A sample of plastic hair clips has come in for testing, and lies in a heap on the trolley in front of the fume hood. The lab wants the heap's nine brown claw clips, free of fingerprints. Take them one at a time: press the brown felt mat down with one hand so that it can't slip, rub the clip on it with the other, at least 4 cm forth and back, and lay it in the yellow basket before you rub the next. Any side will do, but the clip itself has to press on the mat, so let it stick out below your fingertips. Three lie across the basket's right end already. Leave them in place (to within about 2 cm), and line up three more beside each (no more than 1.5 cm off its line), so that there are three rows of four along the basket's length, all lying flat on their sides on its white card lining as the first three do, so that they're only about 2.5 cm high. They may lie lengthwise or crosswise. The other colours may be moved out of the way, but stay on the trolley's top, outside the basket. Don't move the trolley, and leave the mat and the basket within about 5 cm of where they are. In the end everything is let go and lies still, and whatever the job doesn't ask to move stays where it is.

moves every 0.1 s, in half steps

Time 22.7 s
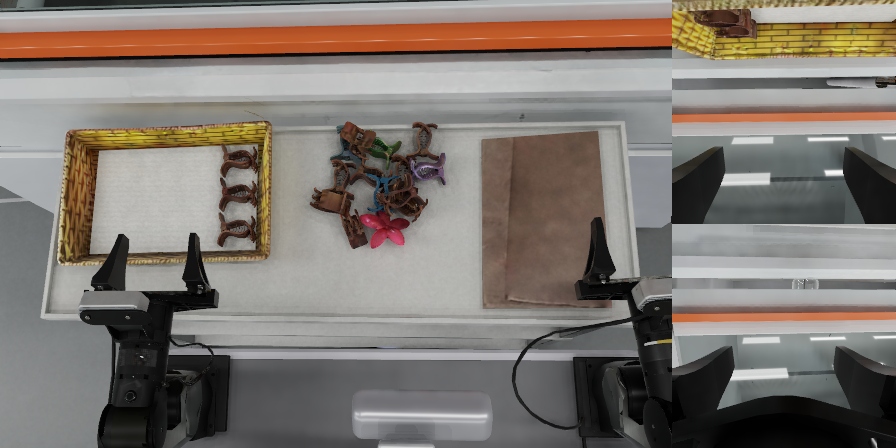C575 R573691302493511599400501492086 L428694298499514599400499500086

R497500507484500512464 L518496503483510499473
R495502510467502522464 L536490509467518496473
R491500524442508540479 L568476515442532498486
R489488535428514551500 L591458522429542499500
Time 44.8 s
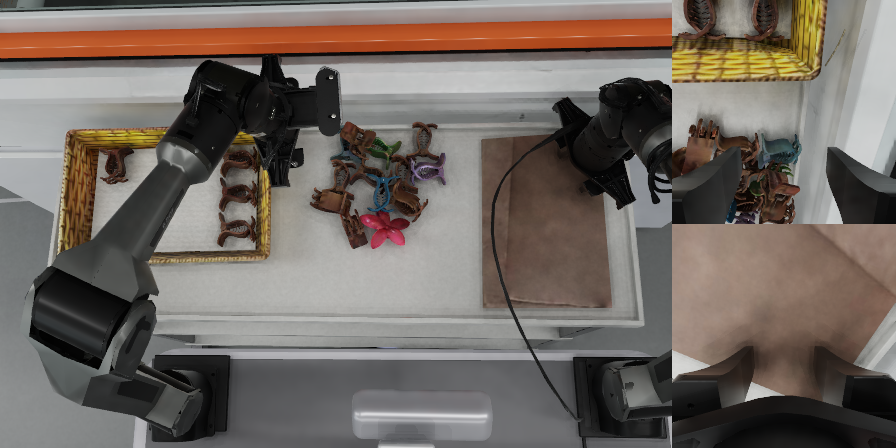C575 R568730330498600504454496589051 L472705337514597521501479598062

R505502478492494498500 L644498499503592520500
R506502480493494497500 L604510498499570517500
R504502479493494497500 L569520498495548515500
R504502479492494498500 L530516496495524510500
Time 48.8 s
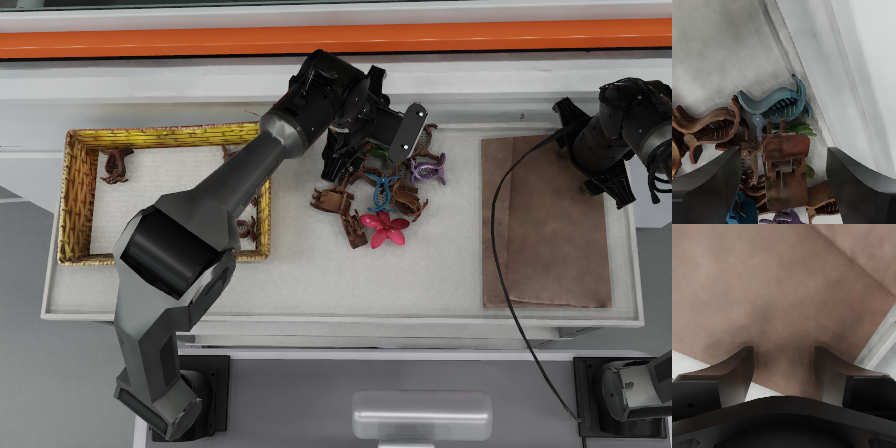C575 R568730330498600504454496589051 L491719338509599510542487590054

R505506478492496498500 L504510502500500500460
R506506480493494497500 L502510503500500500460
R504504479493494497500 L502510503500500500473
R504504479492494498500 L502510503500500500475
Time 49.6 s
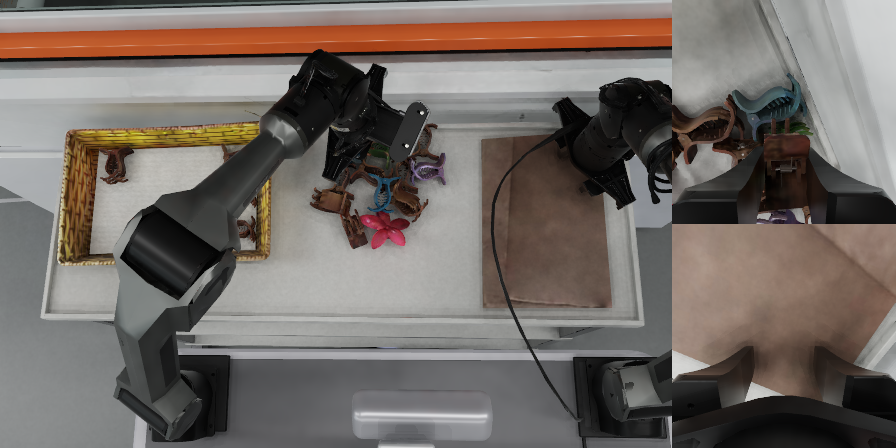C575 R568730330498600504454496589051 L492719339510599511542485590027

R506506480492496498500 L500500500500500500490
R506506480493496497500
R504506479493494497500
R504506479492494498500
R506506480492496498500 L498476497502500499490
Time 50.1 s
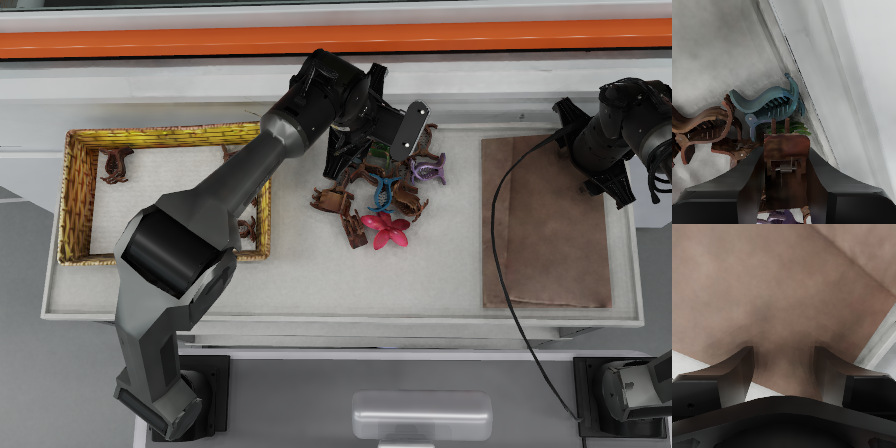C575 R568730330498600504454496589051 L492719339510599512542485590027

R506504480493496497500 L498452497505500497490
R504504479493494497500 L495428496509500495490
R504504479492494498500 L495404496512500493490
R506506480492496498500 L506404471510492489490
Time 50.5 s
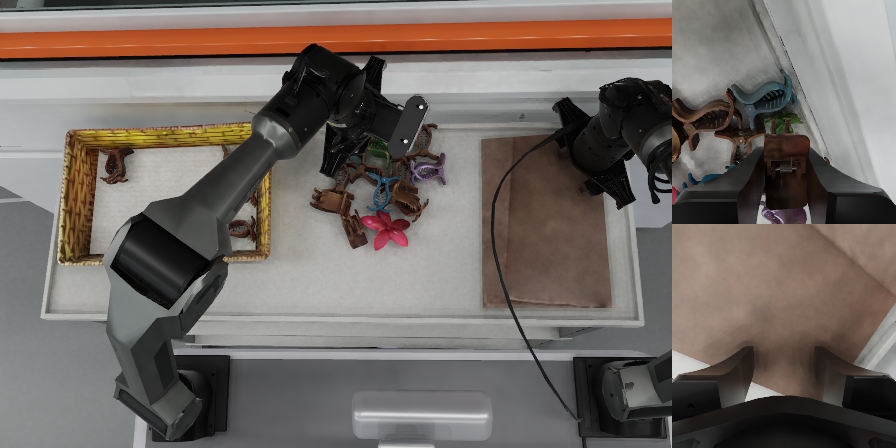C575 R568730330498600504454496589051 L492713339512598514542482589027

R506504480493496497500 L513414445504486488490
R504504479493494497500 L530444400495474489490
R504504479492494498500 L541470367487464489490
R506504480492496498500 L548486347480458491490
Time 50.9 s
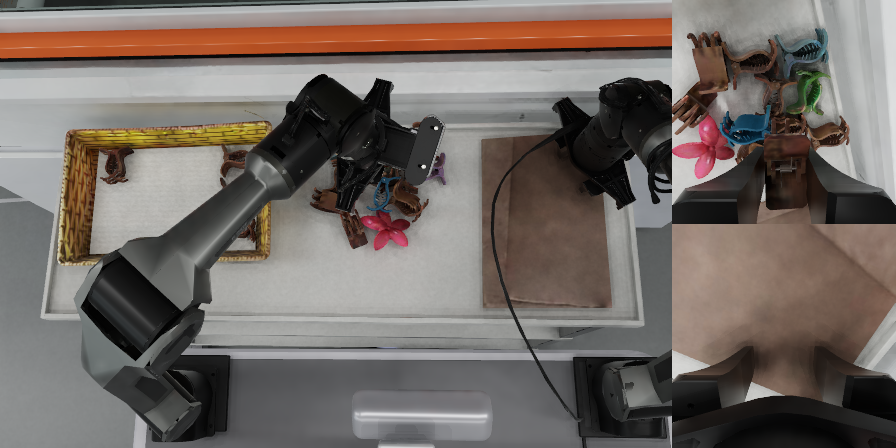C575 R568730330498600504454496589051 L498704323516598515529481594027

R506504480493496497500 L549490346480456491490
R504504479493494497500 L548490347480454494490
R504504479492494498500 L548494347481454495490
R506504480492496498500 L535534376480462510490
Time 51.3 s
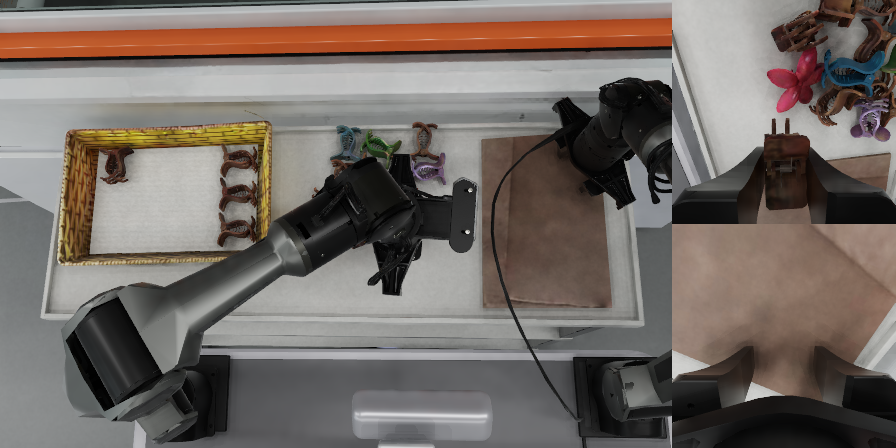C575 R568730330498600504454496589051 L508704297516598508506491599027

R506504480493496497500 L524574404480472521490
R504504479493494497500 L508588444483482526490
R504504479492494498500 L497588472486490527490
R506504480492496498500 L492552491493496519490
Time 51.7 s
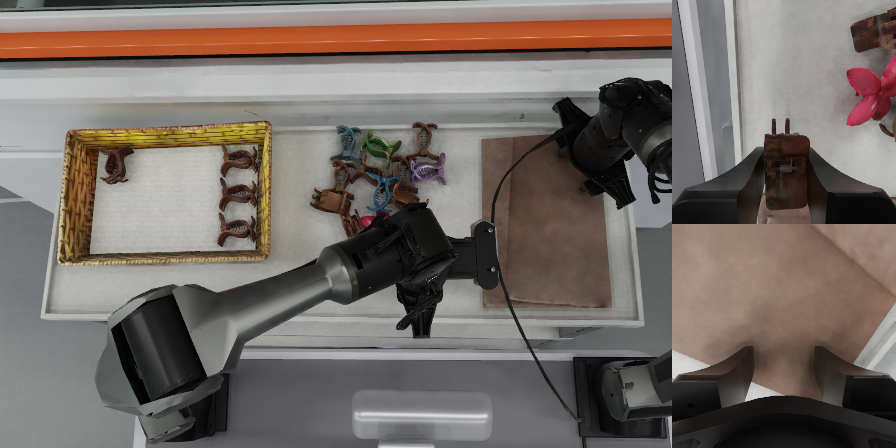C575 R568730330498600504454496589051 L510717287503600500498500600027

R506504480493496497500 L492522498496498509490
R504504479493494497500 L493502500
R504504479492494498500 L494498501
R505504478492496498500 L494498501
R506504480493496497500 L494498501
R505504478493494497500 L496498500
R505504478492494498500 L496498500
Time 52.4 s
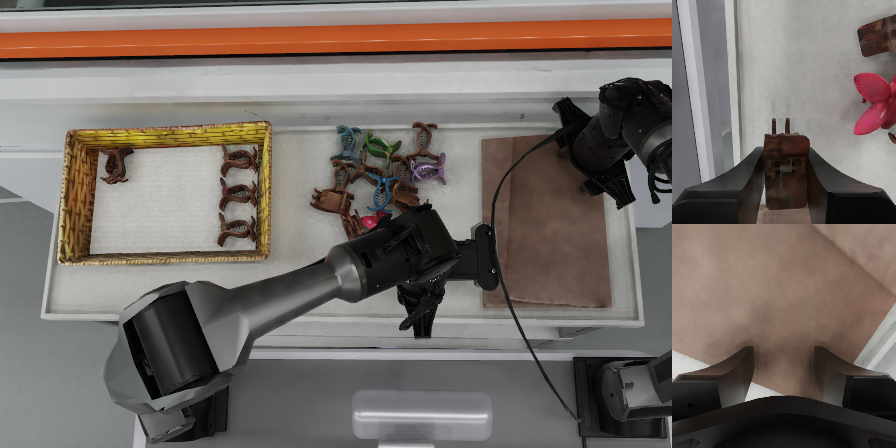C575 R568730330498600504454496589051 L510719287502600499497501600027

R506504480492496498500 L496498500
R505504478492494498500
R504504479493494497500
R504504479493494497500
R504504479492494498500 L504500507516500507490
R506504480492496498500 L511500510532502514490
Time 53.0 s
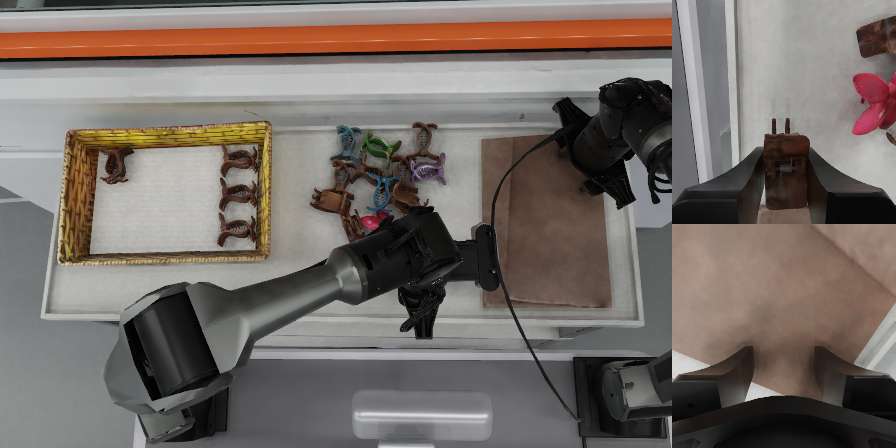C575 R568730330498600504454496589051 L510719287500600503497497600026

R506504480493496497500 L523502514552506516490
R505504478493494497500 L528504518560510515490
R504504479492494498500 L532504522567516506490
R505504478492496498500 L537502527570522500490
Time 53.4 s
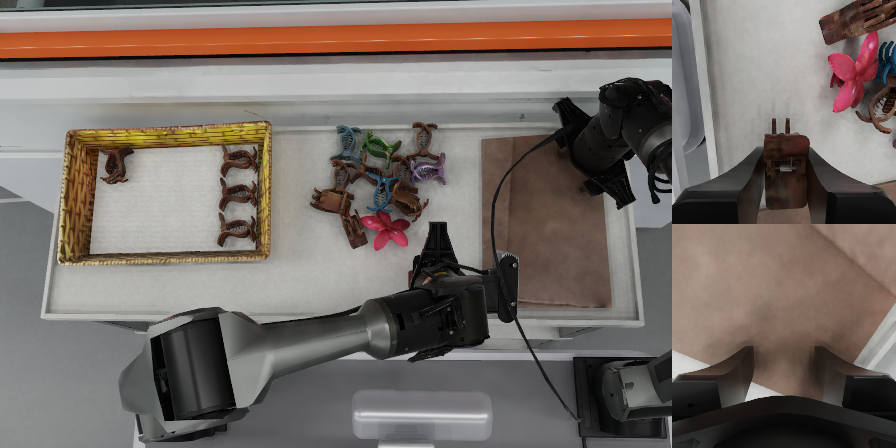C575 R568730330498600504454496589051 L513719288493595530503470596026

R505502478493494497500 L540504527566530490490
R504502479493494497500 L543504528563538485490
R504504479492494498500 L539508526552542482490
R506502480492496498500 L539508521543542483490
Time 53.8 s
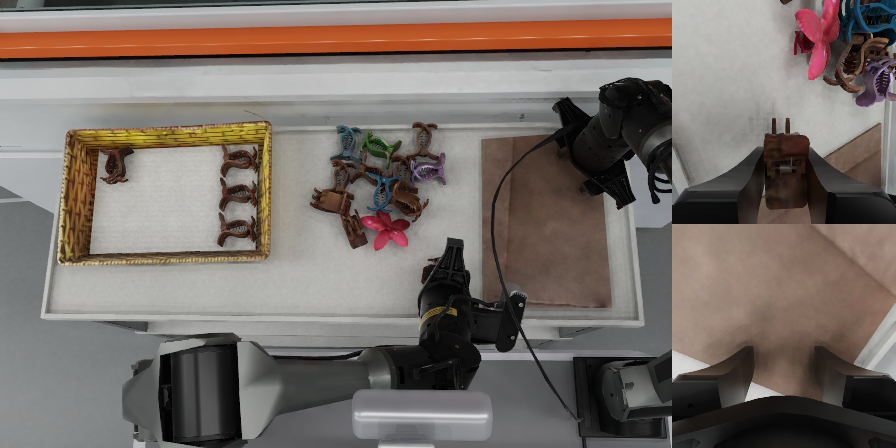C575 R568730330498600504454496589051 L519723292509579561517439577026

R506502480493496497500 L528512516528530488490
R505502478493494497500 L521516511516518492490
R504502479492494498500 L511512507511508498490
R505502478492496498500 L504506507510506501490
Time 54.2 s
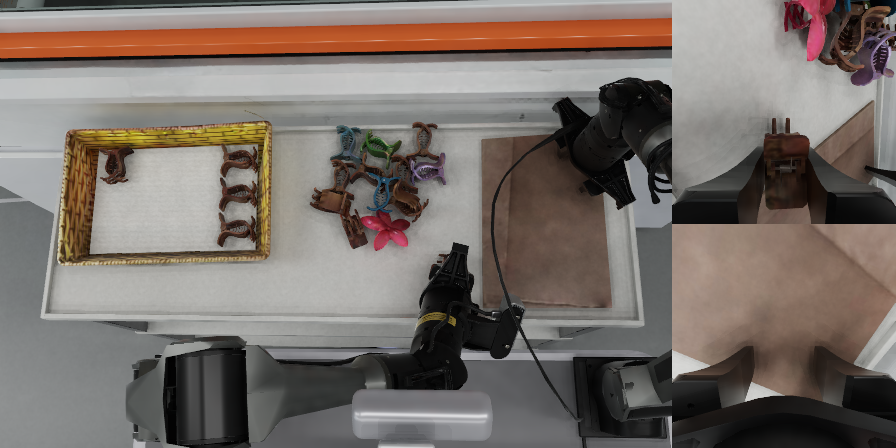C575 R568730330498600504454496589051 L522725293519574565519433571026

R505502478493494497500 L501500506508504502490
R504502479493494497500 L500502504507504503490
R504502479492494498500 L500502504507504503520
R506502480492496498500 L500500504507504503520
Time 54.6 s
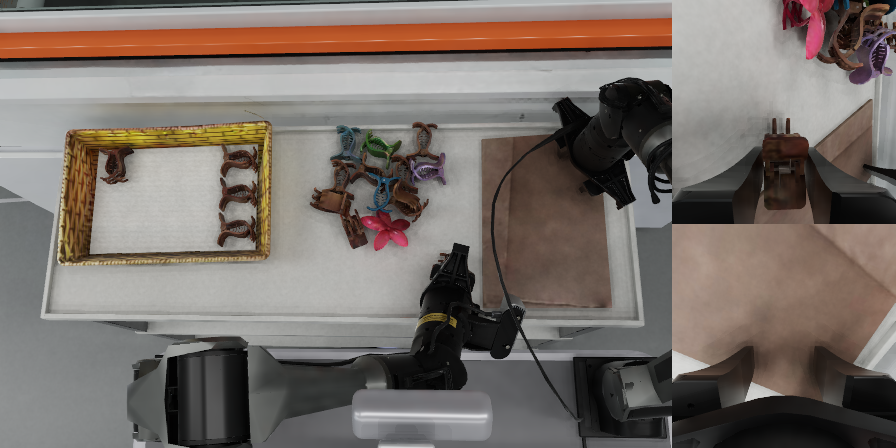C575 R568730330498600504454496589051 L523725293519573566519432570037

R506502480492496498500 L498500504505504504516
R504502479493494497500 L499498503
R504502479493494497500 L499496503
R505502478492494498500 L499496503
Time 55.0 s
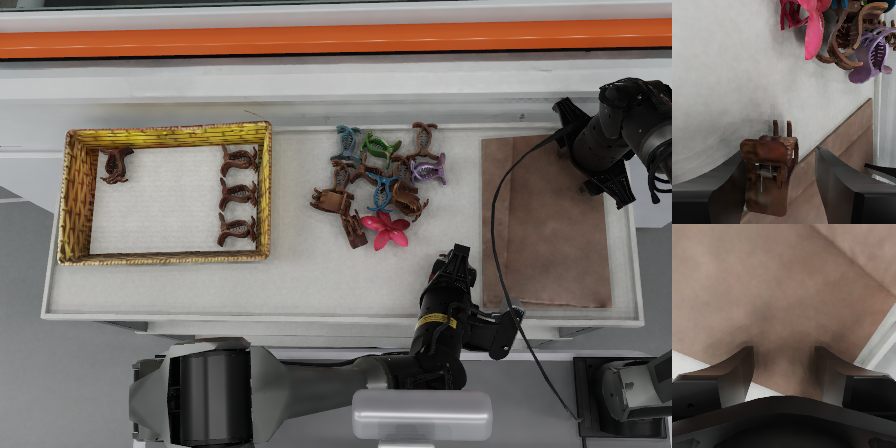C575 R568730330498600504454496589051 L523725293519572566521431569045

R506502480492496498500
R506502480493494497500
R504502479493494497500
R504502479492494498500 L494482490499492498500
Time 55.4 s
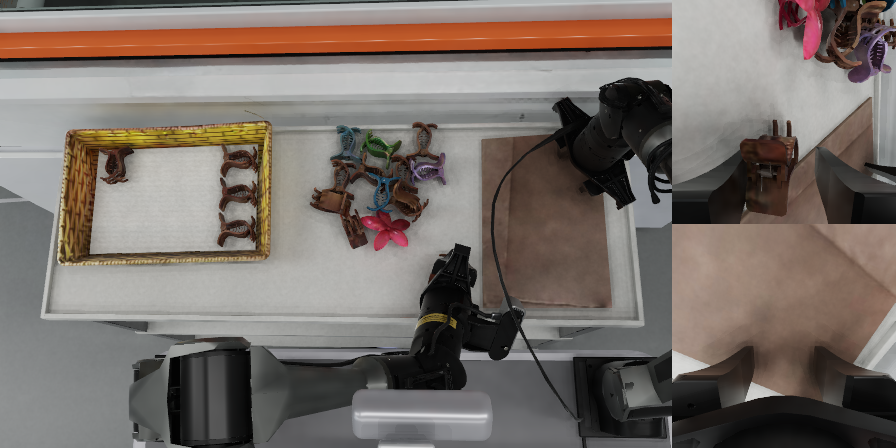C575 R568730330498600504454496589051 L522725293519572566522431569045

R505502478492496498500 L491468477495486496500
R505502478493496497500 L490468480482458485514
R504502479492494498500 L492472486470434474514
R505502478492494498500 L491484494460414468506
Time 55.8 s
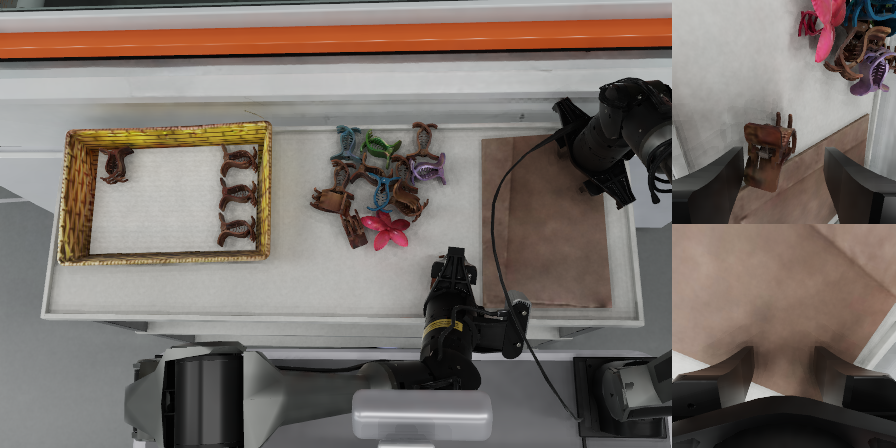C575 R568730330498600504454496589051 L522721290511577563500437578058

R505502478493494497500 L489494497456404466500
R504502479493494497500 L487502498452402468500
R504502479492494498500 L491504496450402467500
R505502478492496498500 L494504494447404467500
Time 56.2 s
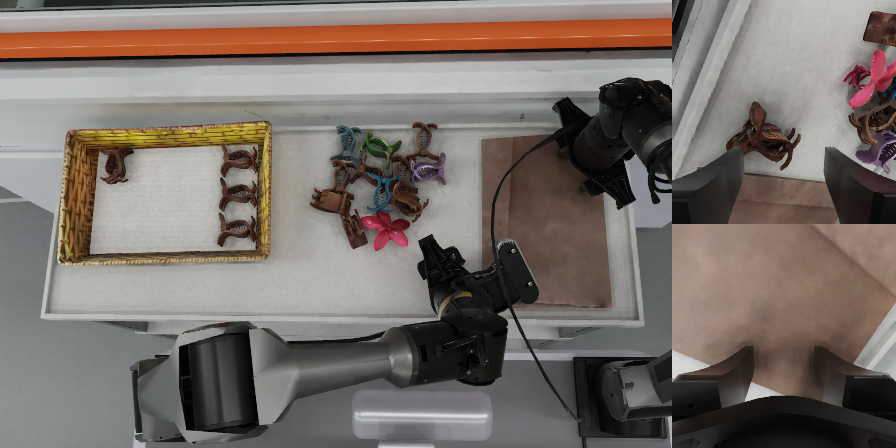C575 R568730330498600504454496589051 L520721290496590543448461576058

R506502480492496498500 L499504494447404467500
R505502478492494498500 L502504492447410467500
R504502479493494497500 L505504490446412465500
R504502479493494497500 L508502490454428470500
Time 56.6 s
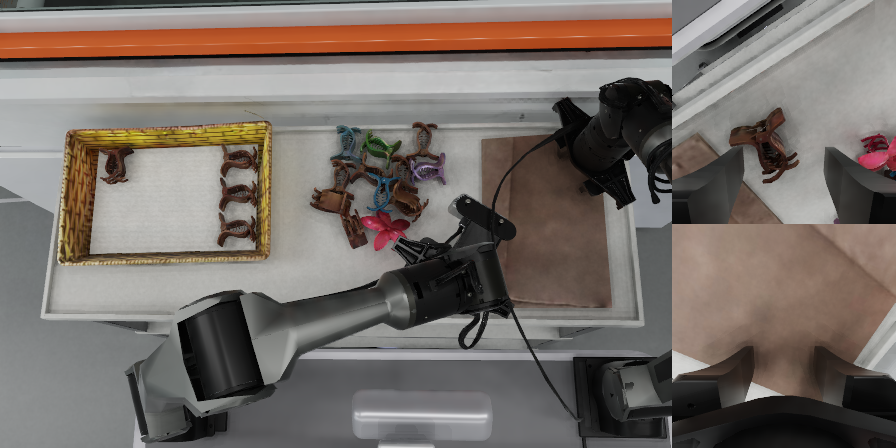C575 R568730330498600504454496589051 L518722290495599515412488547058

R505502478492494498500 L513498490460442473500
R506502480492496498500 L516494492474466481500
R506502480493496497500 L518494491484482486500
R504502479493494497500 L519492493493490488500
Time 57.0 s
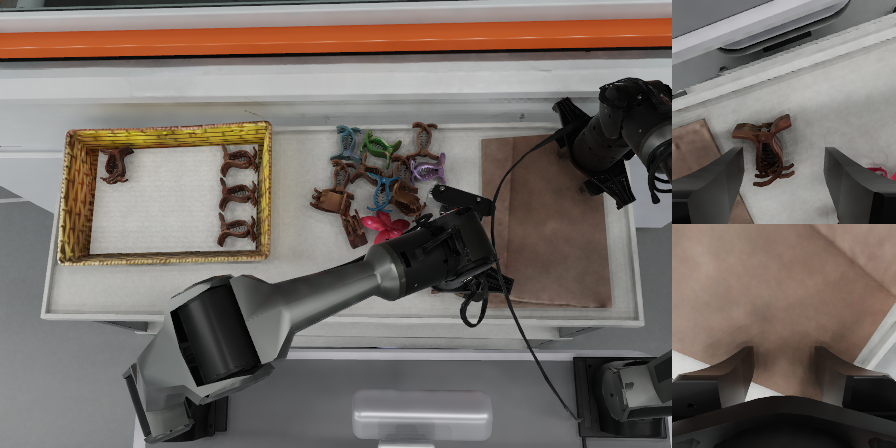C575 R568730330498600504454496589051 L518722290499600504405498532058

R504502479492494498500 L517494494494492490500
R505502478492496498500 L517494494494494490500
R505502478493494497500 L517494494494494490500
R504502479493494497500 L516494495497496490500
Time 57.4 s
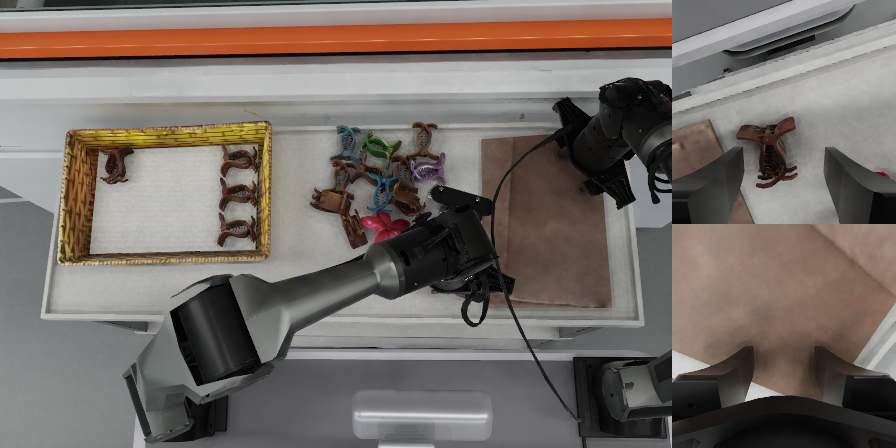C575 R568730330498600504454496589051 L518722289500600501405500530058

R505502478492494498500 L513494499498498492500
R506502480492496498500 L510496501
R505502478492496498500 L507496503
R504502479492494498500 L504496502
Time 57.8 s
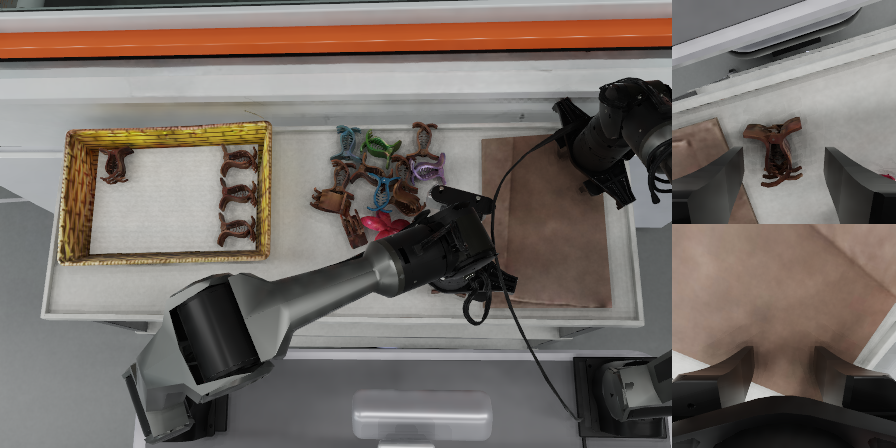C575 R568730330498600504454496589051 L519722289502600500404502529058

R504502479493494497500
R504502479492494498500
R505502478492494498500
R505502478493494497500 L509504506502486499500
